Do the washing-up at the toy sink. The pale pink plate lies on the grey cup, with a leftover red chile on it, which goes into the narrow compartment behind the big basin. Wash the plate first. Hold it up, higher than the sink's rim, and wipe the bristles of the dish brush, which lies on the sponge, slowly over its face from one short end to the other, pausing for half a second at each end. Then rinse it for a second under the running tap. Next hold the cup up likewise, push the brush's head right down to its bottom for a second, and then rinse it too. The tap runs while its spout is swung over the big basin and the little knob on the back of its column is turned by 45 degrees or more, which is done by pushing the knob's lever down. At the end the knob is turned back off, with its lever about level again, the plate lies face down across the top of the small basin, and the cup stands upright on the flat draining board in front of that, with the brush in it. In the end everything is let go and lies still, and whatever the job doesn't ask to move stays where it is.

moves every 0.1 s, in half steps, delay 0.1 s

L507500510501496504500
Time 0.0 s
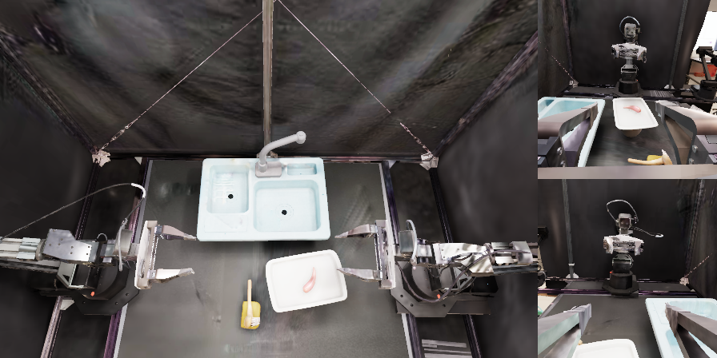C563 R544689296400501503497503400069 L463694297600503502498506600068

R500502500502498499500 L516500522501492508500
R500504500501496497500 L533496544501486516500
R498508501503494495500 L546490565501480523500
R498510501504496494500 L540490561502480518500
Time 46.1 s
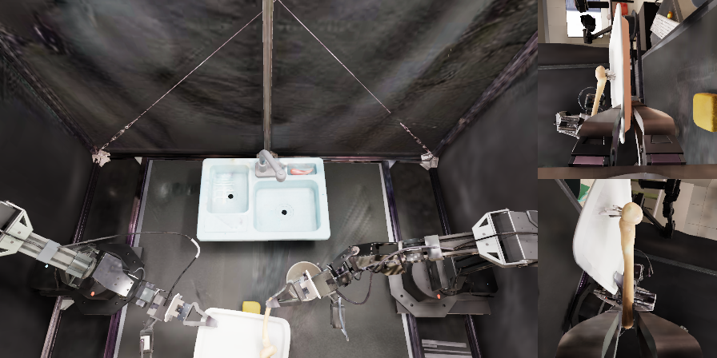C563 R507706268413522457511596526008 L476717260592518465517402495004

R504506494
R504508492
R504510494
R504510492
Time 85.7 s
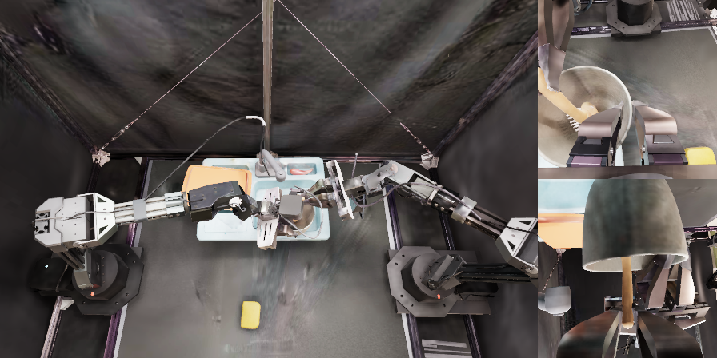C563 R526699331411543486489511599008 L523711316565575488513505599006

R500532487
R500530487
R500526487
R500528487
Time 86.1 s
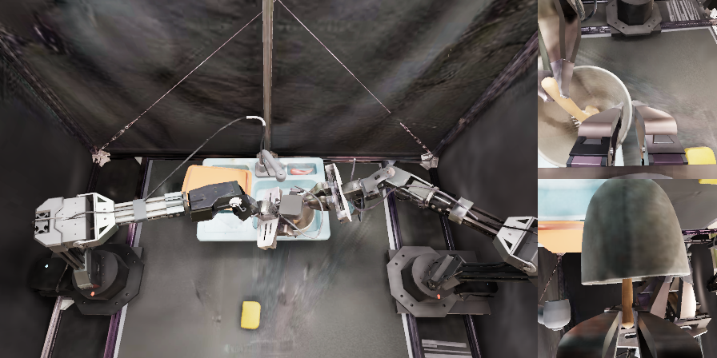C563 R525703331411543486489511599008 L523711316565575488513505599006

R500528487
R500526487
R500524487
R501524489
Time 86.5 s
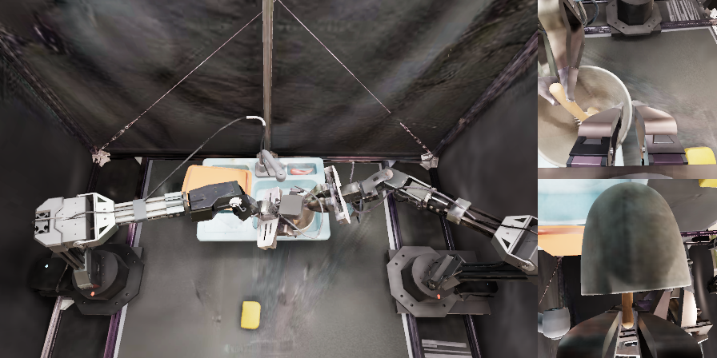C563 R525705331411542486489511599008 L523711316565575488513505599006

R500522487
R503520489
R503520489
R502520487
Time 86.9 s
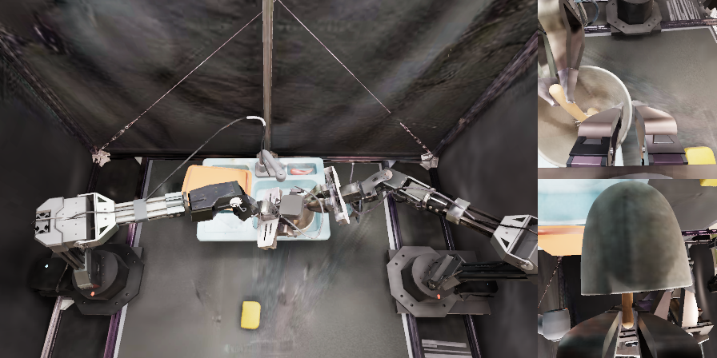C563 R525706331410542486490511599008 L523711316565575488512505599006

R503520489
R502520487
R503516491
R503514491
R503510495
R500510494
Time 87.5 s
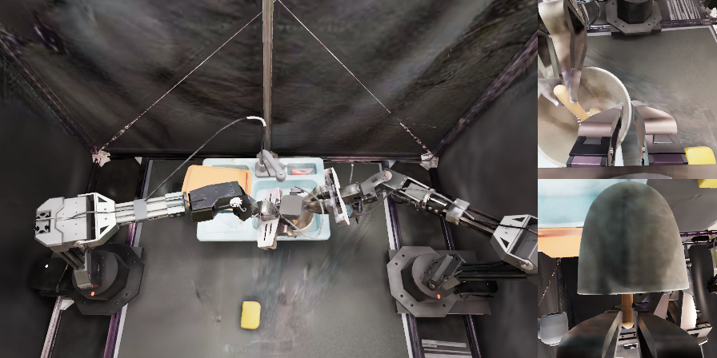C563 R525706330411542485489512599008 L523712316565575488512505599006

R503508495
R503508495
R503508495
R503508495
R501508496
R501508496
R501508496
R501508496
R501508496
R501508496
R501508497
R501508496
R501508497
R501496497
R502484499
R505456503
R507428508
R507404515 L497500503
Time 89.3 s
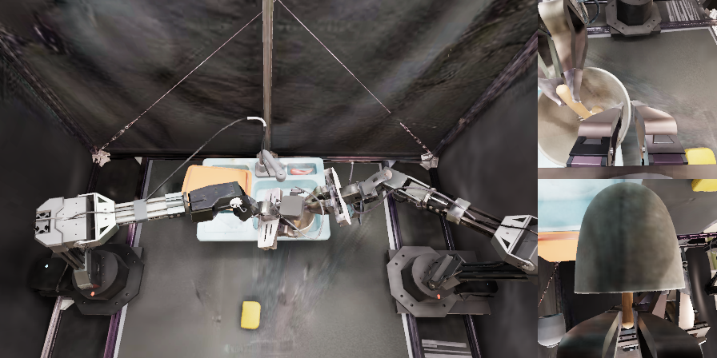C563 R526705329412545483488514598008 L524711315566574488513505599006

R507392521506502506494 L496506501
R505418517506502506494 L498508501
R505418517504502507494 L498506501
R507408517504502505494 L498506501
